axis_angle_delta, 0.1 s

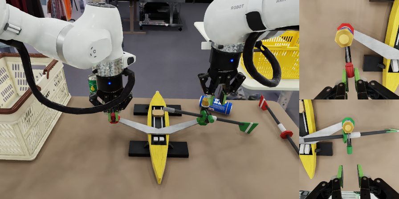R 490 -208 195, -1 0 -100, 10 -100 0, 33. L 490 116 122, 2 0 -100, 17 -99 0, 16. Camera -93 -8 585, 83 1 -56, 2 -100 2

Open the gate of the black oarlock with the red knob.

right position: 0.0 0.0 0.0; rotation: -0.62 -0.77 -0.12 0.1; gripper: 3.2
left position: 0.6 0.4 1.3; rotation: -0.15 0.96 -0.25 9.6; gripper: 0.0
